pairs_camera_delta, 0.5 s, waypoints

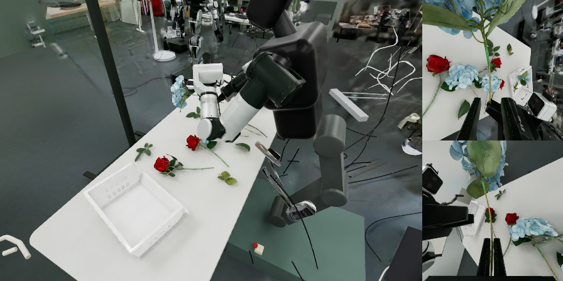R 35 -213 1172, -80 60 3, 12 11 99, 4. L -15 -237 1129, -1 18 98, 29 -94 18, 32. Camera 880, -1 -75 -66

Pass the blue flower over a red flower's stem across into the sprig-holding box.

R: position x=+0 y=+0 z=+0 rotation rx=-0.1 ry=+0.0 rz=+0.0 grip=-4 | L: position x=-1 y=-12 z=-33 rotation rx=+0.5 ry=-0.3 rz=+0.6 grip=+1
